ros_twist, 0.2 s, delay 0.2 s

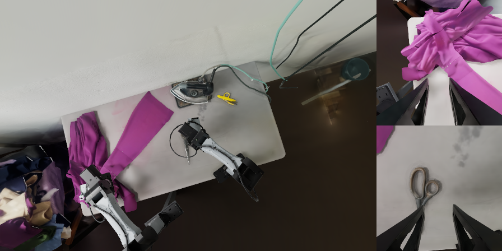R 262 -176 78, 16 -7 -98, -43 -90 -1, 54. L 325 317 195, 10 31 -95, 94 -35 -1, 40. Camera 228 -102 1236, 9 -7 -99, -59 -80 0

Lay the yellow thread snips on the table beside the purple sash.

right_twist: {linear: {x: -0.002, y: -0.139, z: 0.001}, angular: {x: 0.02, y: 0.00, z: 0.49}}
right_gripper: {position: 0.054}
left_twist: {linear: {x: 0.000, y: 0.000, z: 0.000}, angular: {x: 0.00, y: 0.00, z: 0.00}}
left_gripper: {position: 0.040}
